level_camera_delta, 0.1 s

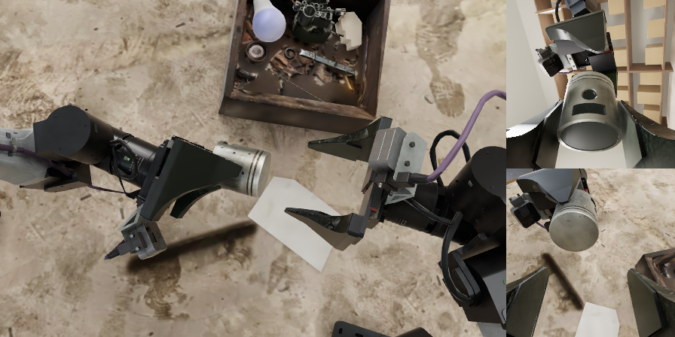R 162 552 120, -92 21 33, 34 2 94, 85. L 75 566 125, 86 -27 -43, 37 92 16, 57. Camera 866, 17 96 23, 99 -17 0

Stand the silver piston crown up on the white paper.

R493493489503496503501 L500500500500500500459
